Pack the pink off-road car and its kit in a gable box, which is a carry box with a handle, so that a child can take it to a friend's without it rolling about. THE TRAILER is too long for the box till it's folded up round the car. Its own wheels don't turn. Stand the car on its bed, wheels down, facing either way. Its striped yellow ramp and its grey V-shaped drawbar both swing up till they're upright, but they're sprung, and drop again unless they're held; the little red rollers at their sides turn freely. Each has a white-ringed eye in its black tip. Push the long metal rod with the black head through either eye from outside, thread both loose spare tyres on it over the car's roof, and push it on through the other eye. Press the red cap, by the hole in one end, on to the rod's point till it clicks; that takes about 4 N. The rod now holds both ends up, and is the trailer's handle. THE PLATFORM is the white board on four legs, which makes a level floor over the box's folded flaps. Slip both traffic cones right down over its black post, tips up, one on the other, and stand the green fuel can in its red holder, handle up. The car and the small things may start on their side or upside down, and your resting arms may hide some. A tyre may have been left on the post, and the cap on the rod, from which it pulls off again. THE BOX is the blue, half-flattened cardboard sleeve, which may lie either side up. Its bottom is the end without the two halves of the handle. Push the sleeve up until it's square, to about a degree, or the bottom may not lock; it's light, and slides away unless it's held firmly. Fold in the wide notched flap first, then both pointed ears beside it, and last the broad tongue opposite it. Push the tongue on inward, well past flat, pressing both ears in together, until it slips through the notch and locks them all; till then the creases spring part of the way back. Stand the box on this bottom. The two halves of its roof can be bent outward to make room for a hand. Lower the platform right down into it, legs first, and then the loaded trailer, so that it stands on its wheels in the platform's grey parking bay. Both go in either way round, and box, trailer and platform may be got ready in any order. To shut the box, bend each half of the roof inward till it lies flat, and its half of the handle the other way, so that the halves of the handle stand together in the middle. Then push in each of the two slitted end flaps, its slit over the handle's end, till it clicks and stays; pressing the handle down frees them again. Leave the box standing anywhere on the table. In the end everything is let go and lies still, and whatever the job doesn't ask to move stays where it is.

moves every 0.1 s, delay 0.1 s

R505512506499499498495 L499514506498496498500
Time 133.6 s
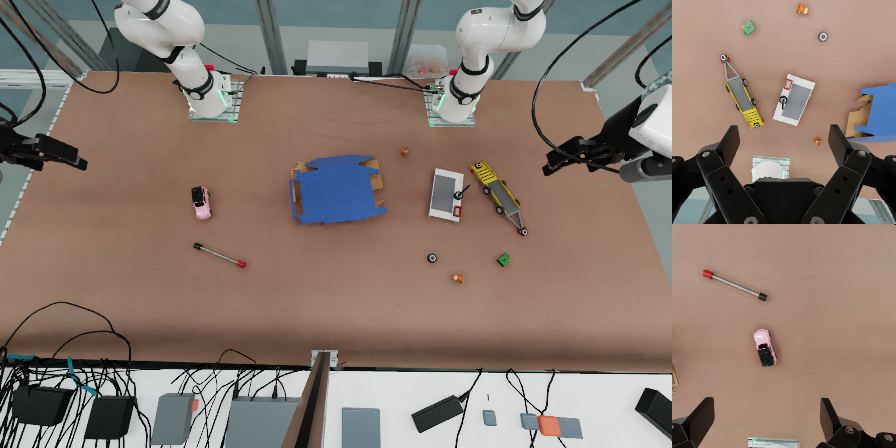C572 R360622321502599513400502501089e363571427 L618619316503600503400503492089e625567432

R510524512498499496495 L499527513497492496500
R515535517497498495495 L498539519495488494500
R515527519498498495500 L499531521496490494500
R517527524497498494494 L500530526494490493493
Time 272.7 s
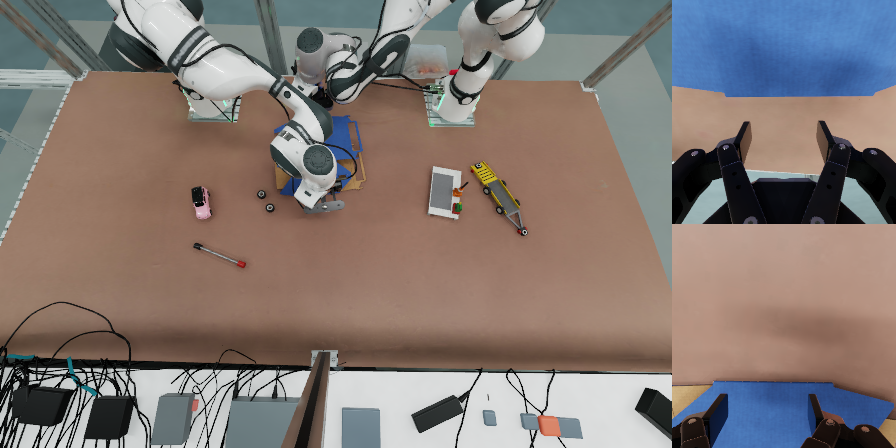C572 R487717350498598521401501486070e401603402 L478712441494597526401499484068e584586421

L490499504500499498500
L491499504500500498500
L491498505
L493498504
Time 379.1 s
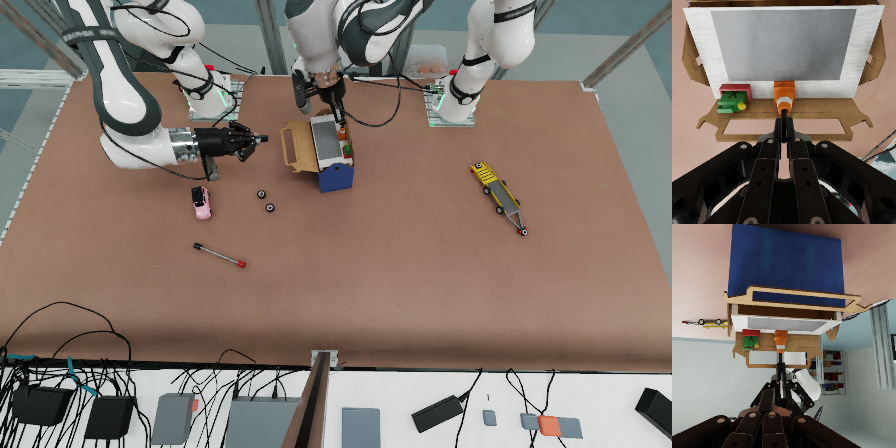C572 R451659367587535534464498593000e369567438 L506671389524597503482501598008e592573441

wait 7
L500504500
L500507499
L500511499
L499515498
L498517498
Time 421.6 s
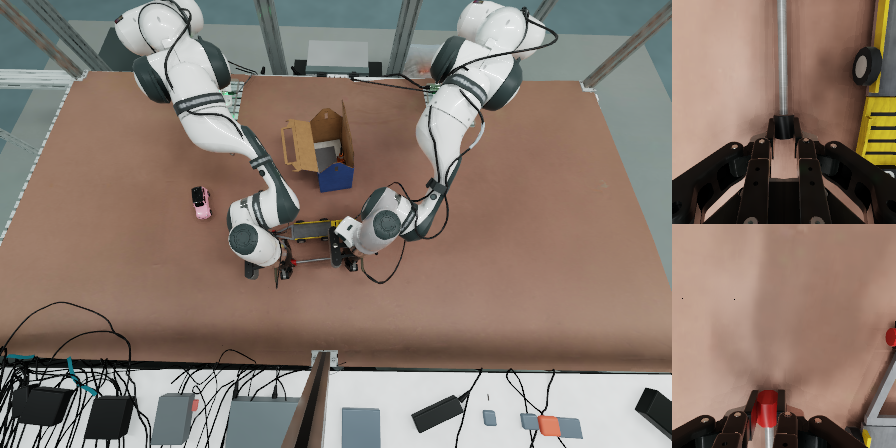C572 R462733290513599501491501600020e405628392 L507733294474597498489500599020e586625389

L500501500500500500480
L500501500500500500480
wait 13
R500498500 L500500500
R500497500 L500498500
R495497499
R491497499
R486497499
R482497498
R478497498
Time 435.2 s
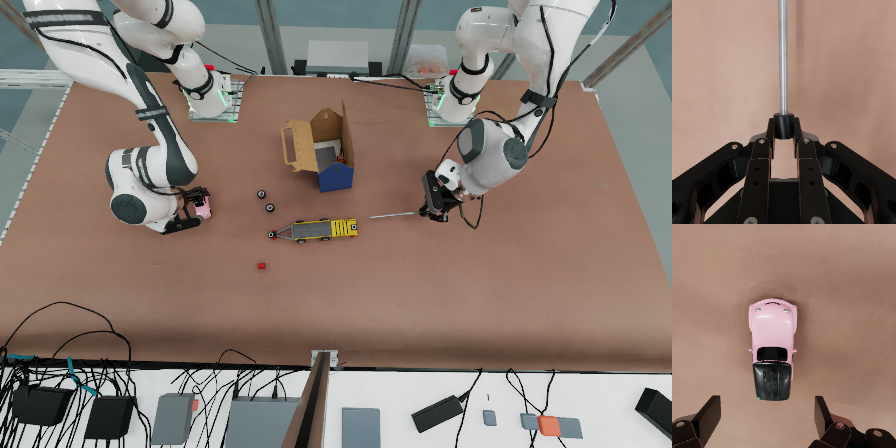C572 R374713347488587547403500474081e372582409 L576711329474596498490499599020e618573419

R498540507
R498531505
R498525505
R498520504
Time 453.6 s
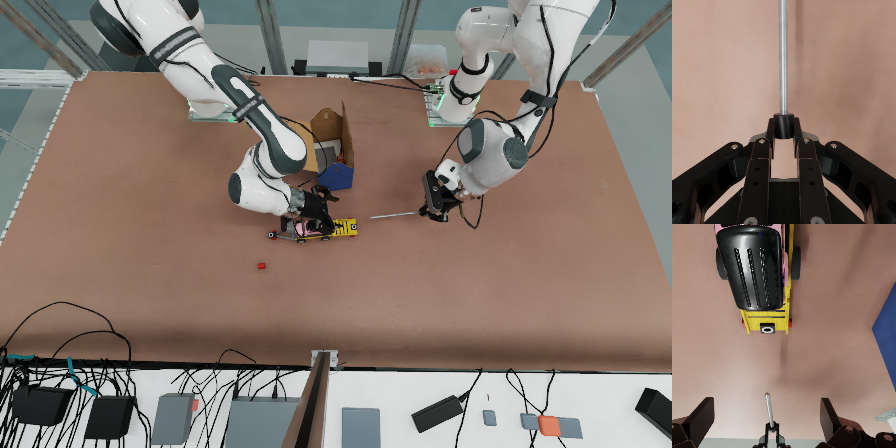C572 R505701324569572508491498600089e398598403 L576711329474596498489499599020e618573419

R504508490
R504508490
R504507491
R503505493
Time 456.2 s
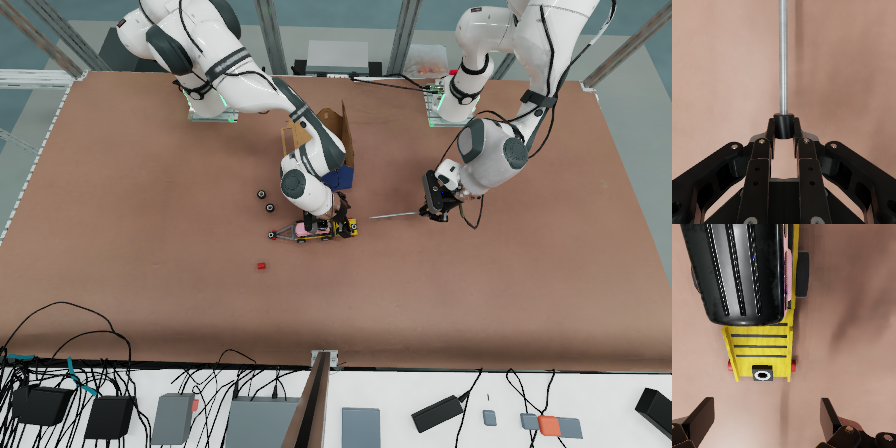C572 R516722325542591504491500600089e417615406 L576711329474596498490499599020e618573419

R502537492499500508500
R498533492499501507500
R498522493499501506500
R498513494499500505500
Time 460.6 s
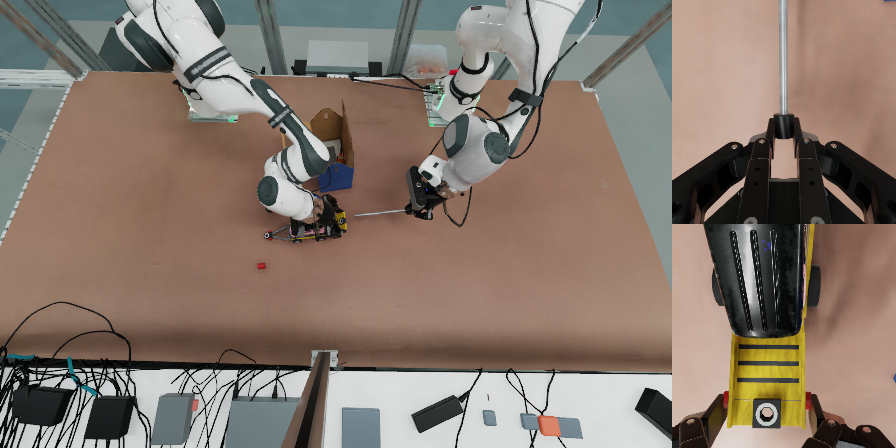C572 R507717323552585506490499599072e408608403 L561707329472596497490501599020e615573420

R487494498500501492490 L473505489
R490497498499501493490 L476504489
R493498498499501494490 L477504490
R494499498500501494490 L478503490
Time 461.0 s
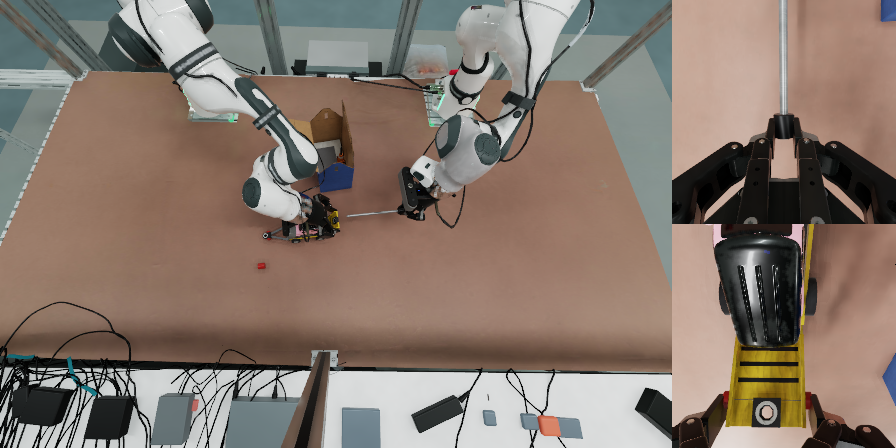C572 R502714322556583507490499599072e404604402 L556707329471596497490500599020e614574418

R495500497500502495490 L480504491501500502490
R494500497500502494490 L484504492
R492500497500502494490 L488505492
R491499496500501494490 L490505492
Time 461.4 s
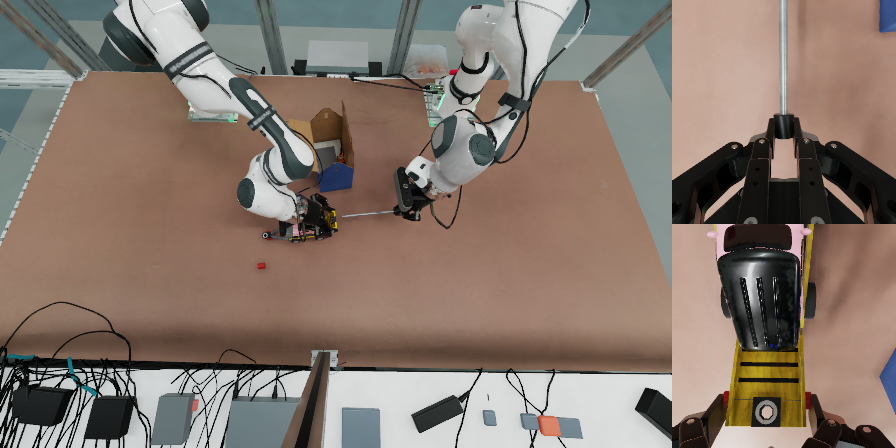C572 R500714322558581507489499599072e402603402 L552707328470595497490500599020e613575417

R492500496500501495490 L491504493
R495501497500501495490 L491504493
R498502497500501496490 L491504493
R499502497500501496490 L492504494
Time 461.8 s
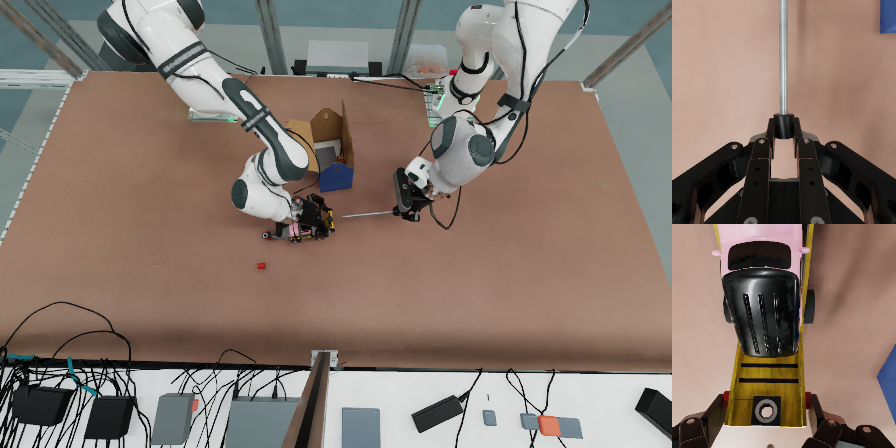C572 R498713322560580507489499599072e400602401 L552707327470595497490500599020e612575417

R500502497500501497490 L495504496
R500502497500501497490 L498502498
R500502497500501497490
R500502497 L502498500
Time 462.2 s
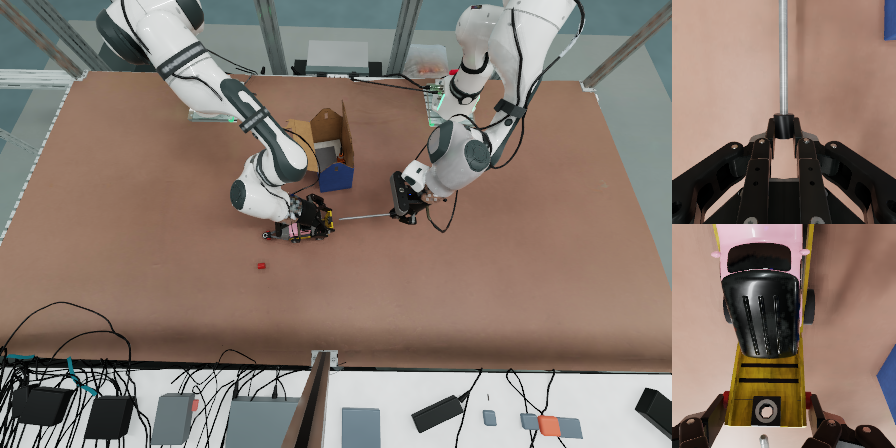C572 R498713322561579507490499599072e399602401 L549708326469595497490500599020e612577414

R500502498 L502497501
R501503498 L502498502
R501503498 L502498503
R501503498 L501498503
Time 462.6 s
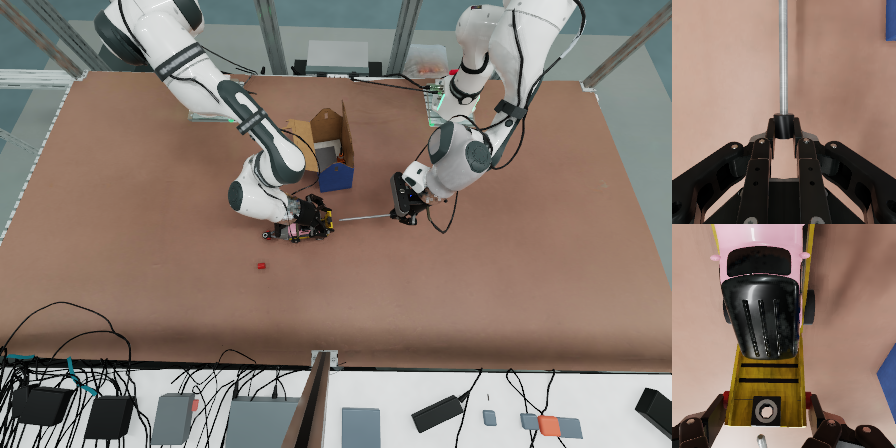C572 R498713322563578507490499599072e399602401 L550708325469595497489499599020e612577414

R501503498 L501498503
R501503498 L501498502
R501502498 L501498502
R501502498 L501498502
R500502498 L501498501
R500502498 L501498501
R500502498 L501498501
R500502498 L502499502
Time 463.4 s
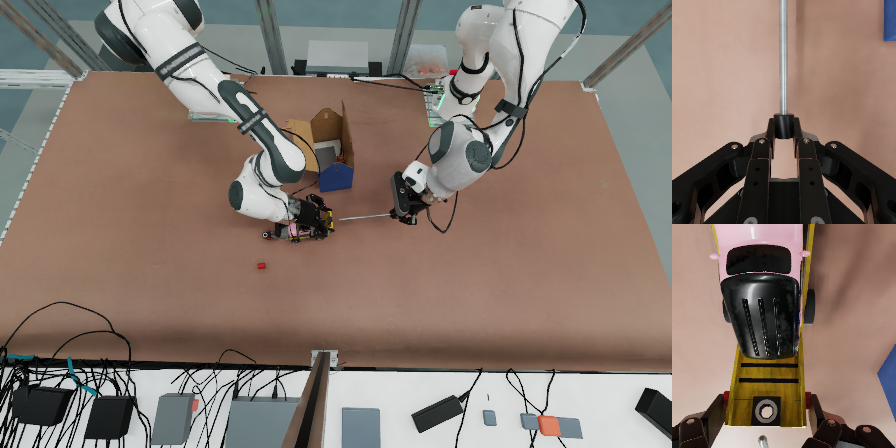C572 R498713322563578507490499600072e399602401 L550708326469595498490499599020e612577414

R500502498 L502500502
R500502498 L502501502
R500502498 L502501502
R500502498 L502501501
R500502498
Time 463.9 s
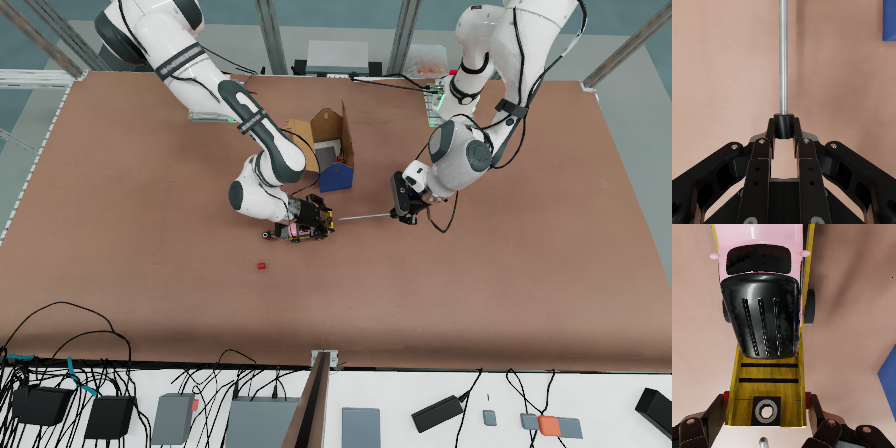C572 R498713322563578507490499600072e399602401 L550708326469595498490499599020e612576415

R500502498
R500502498
R500502498
R500502498
R497503499499500501490
R494503500499500502490
R491503500
R487503501
R484502501500499501490 L497501500
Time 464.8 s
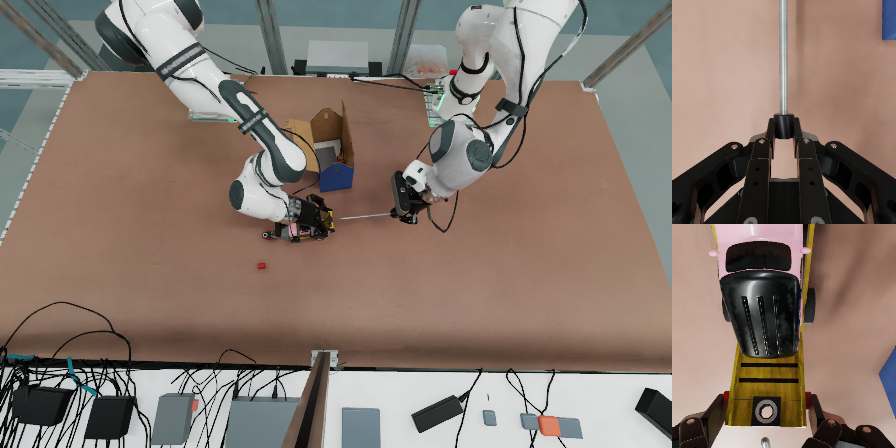C572 R498713322562578506490500600072e399602401 L550708326469595498490499599020e612576415

R482502500 L494502500
R480502500 L491502501
R481502501 L489502501
R483502503 L486503501
R485501504 L484503501
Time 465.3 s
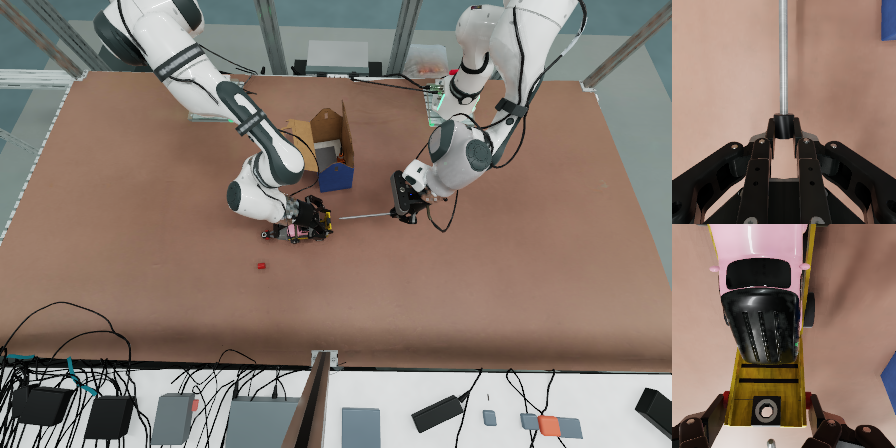C572 R497713321563578506491500600072e398602401 L549708326469595498490499599020e612576415

R487500505 L486503500
R488500505 L489503498
R488500505 L491503497
R488500505 L492503496
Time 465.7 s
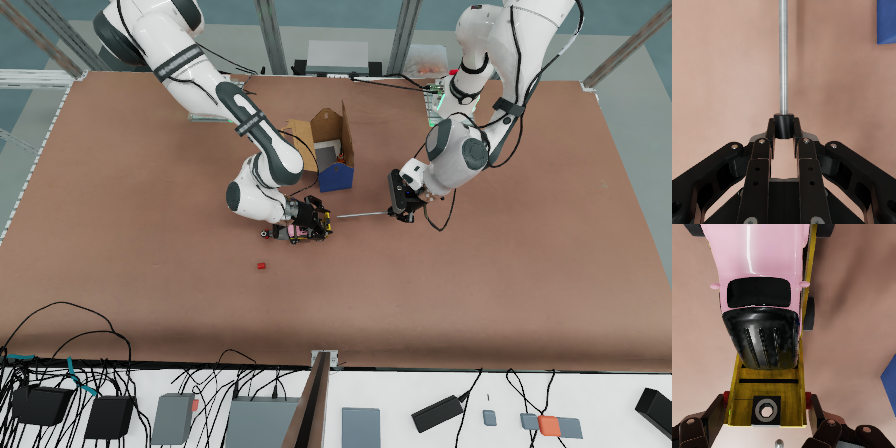C572 R496713321563578506491500600072e398602401 L548708327469595498491499600020e611576415

R488500505 L492503496
R488500505 L492503496
R488500505 L493503497
R488500505 L494504497
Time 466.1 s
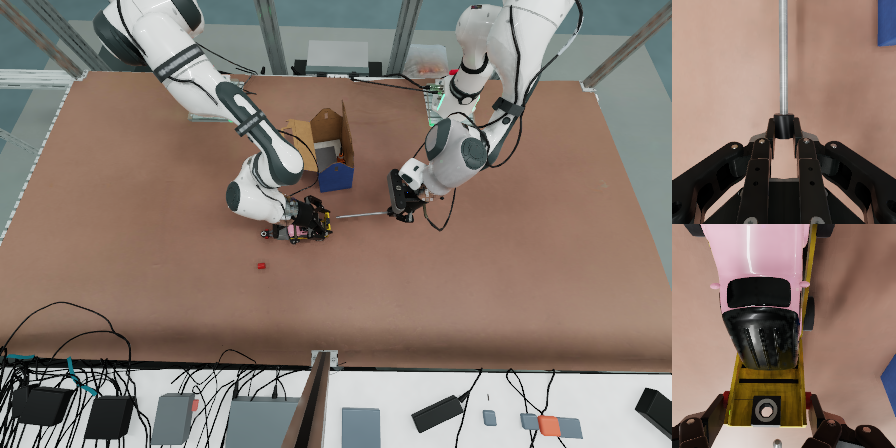C572 R496713321563578506491500600072e398602401 L547707327469595498490499599020e611576415

R488500505 L496504497
R488500505 L498504496
R488500505 L499502496
R488500505 L499501497
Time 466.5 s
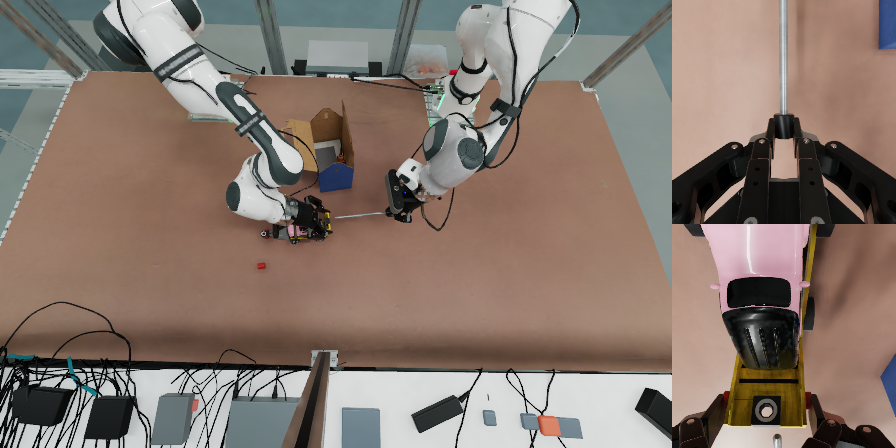C572 R496713321563578506491500600072e398602400 L546708327469595497490499599020e611577415

R488500505 L500500498
R488500505
R488500505
R488500505
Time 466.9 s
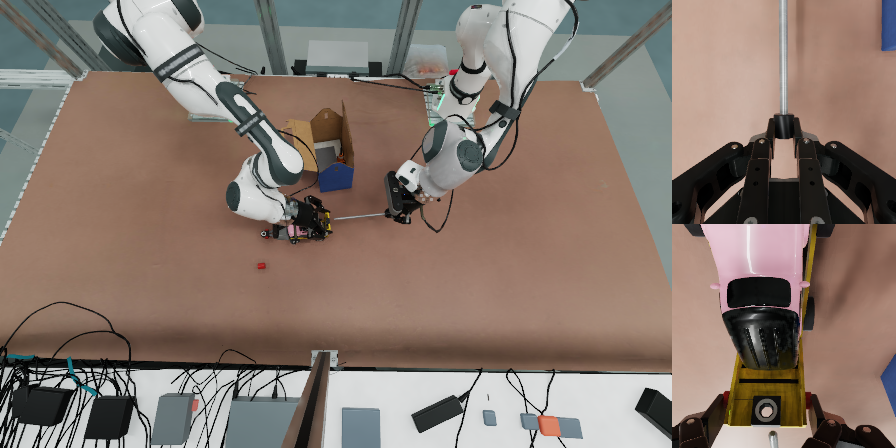C572 R496713321563578506491500600072e398602400 L546709326469595497490499599020e610577414

R488500505
R488500505
R488500505
R488500505
R488500505
R488500505
R488500505
R488500505
R488500505
R488500505
R488500505
R489499503 L499501500
R491497501500499501490 L497502499
R491497501 L494504498
R491497501 L492506497
R491497501 L490508496
R491497501 L488509495
R491497501 L488508495
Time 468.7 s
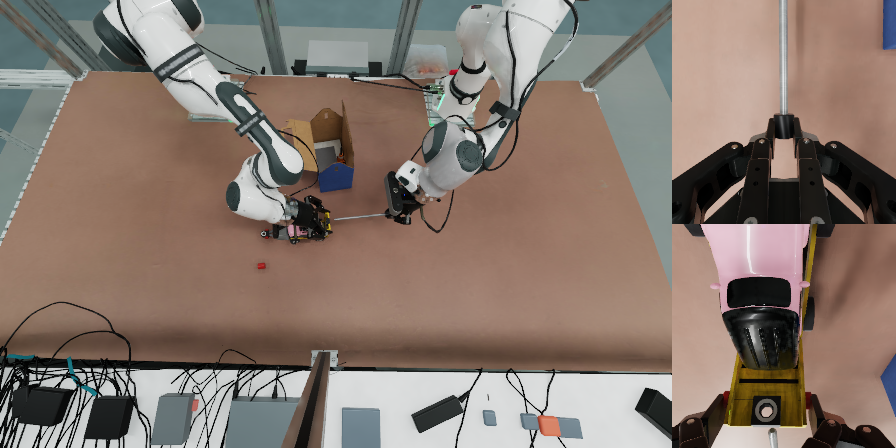C572 R496713321563578506491500600072e398602400 L546709326469595497490499599020e610578413

R491497501 L489507496
R491497501 L490506496
R491497501 L491504497
R491497501 L492504497
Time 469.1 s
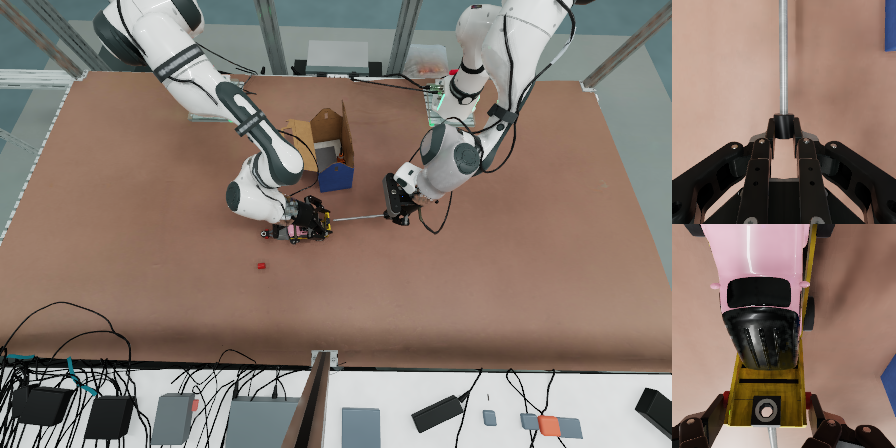C572 R496713321563578506491500600072e398602400 L545710326469595498490499599020e610579412

R491497501 L492504497
R491497501 L493504497
R491497501 L495503497
R491497501 L498502497
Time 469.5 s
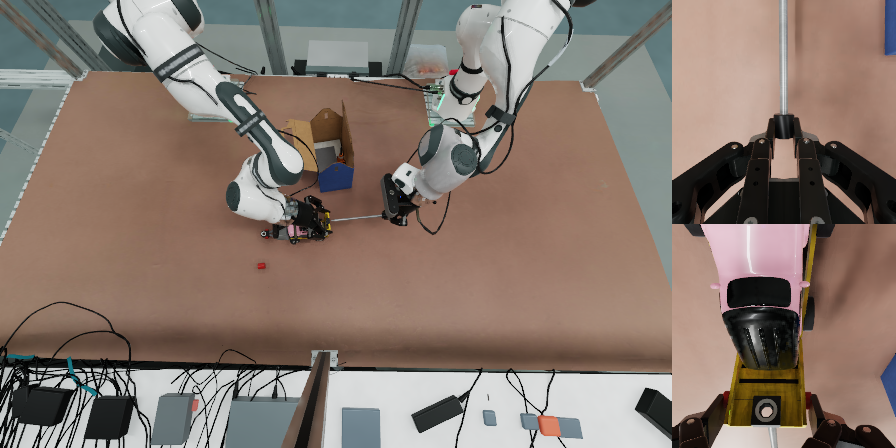C572 R496713321563578506491500600072e398602400 L543711326469595498490499599020e609579412

R491497501 L500501498
R491497501
R491497501 L502499500
R491497501 L502499500
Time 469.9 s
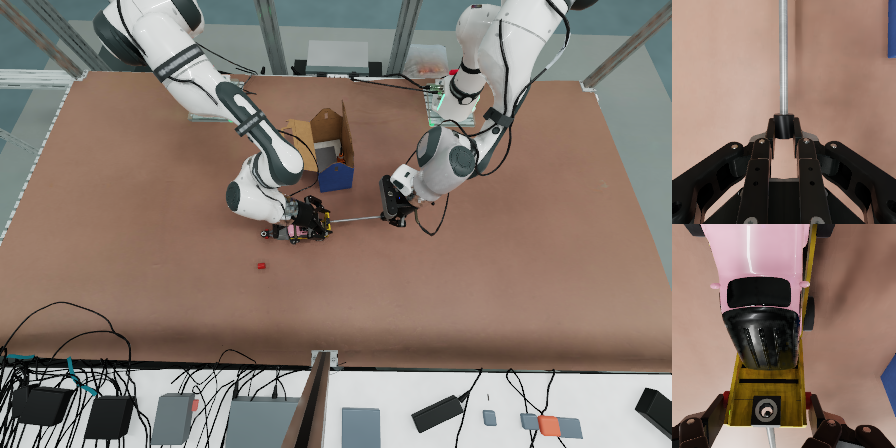C572 R496713321563578506491500600072e398602400 L542711325469595498490499599020e609580411

R491497501 L501499501
R491497501 L501499501
R491497501 L501499501
R491497501 L501499501
R491497501 L501499501
R491497501 L500499501
R491497501 L500499501
R491497501 L500499501
R491497501 L501498501
R491497501 L501498501
R491497501 L501498501
R491497501 L498498501
R492498501 L496498501
R493498501 L494498500
R493498501 L492498499
R494498501 L490498498
R494498501 L487499498
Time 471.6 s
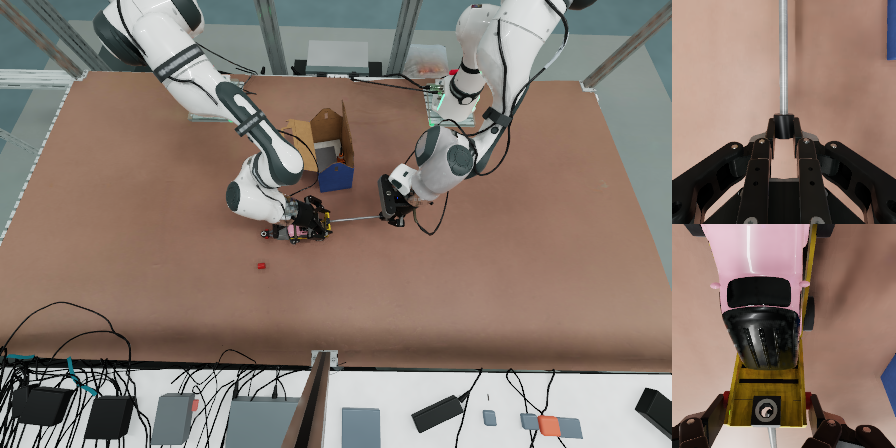C572 R496713321563578506491500600072e398602400 L541711325469595497490499599020e608580411

R495498501 L484500497
R495498501 L481501497
R495498501500499501517 L476502496
R495498501500499501518 L472504496
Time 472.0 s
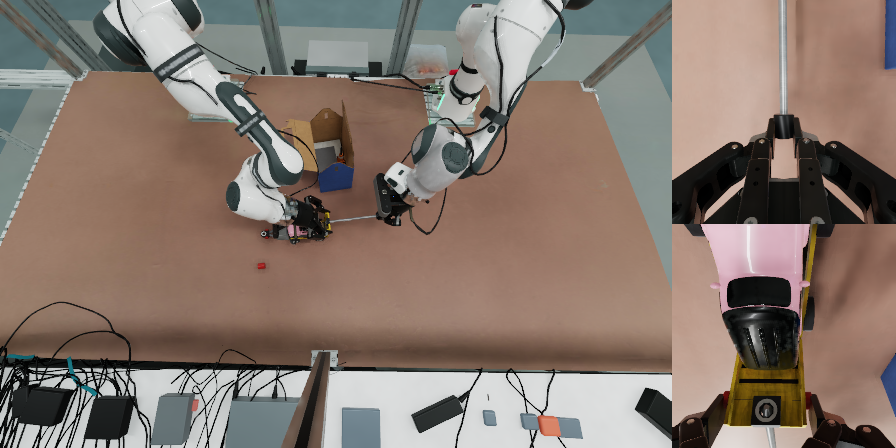C572 R496713321563578505491500600072e398602400 L538710325470595496489500599020e607580411

R496499502500499501518 L464506496
R497499503500499501515 L456507496502500502490
R500495505 L456509496
R501491504 L460509494
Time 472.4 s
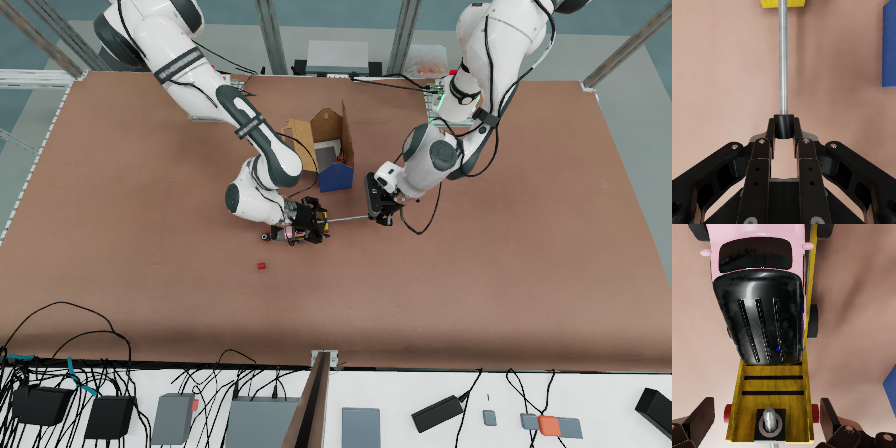C572 R495716320562578505492500600089e398602400 L530709325469595496489501599020e604582411

R497476504 L464509493
R492462503 L466509493502499501490
R486451504 L475508494
R480445506 L485508496
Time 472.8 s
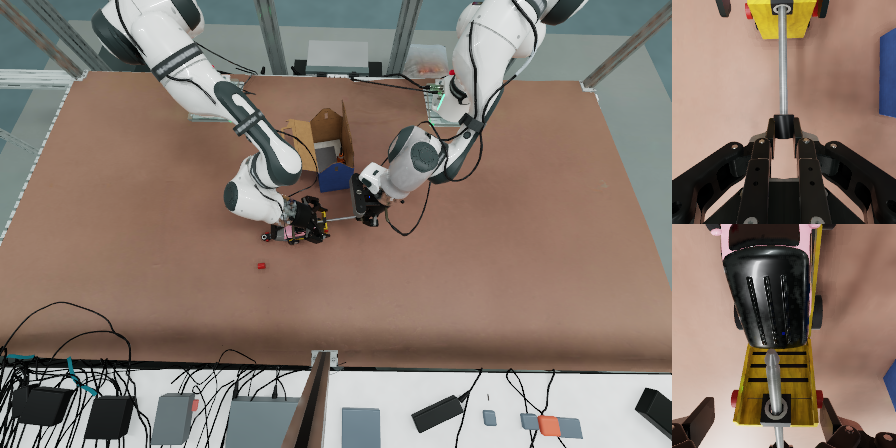C572 R495711319563578504491502600089e397600401 L519709324468595495488501599020e600585409

R477447508 L492507497
R469463515504500510500 L497507497
R462480520504501518500 L498507497
R457498525504502524493 L498507497
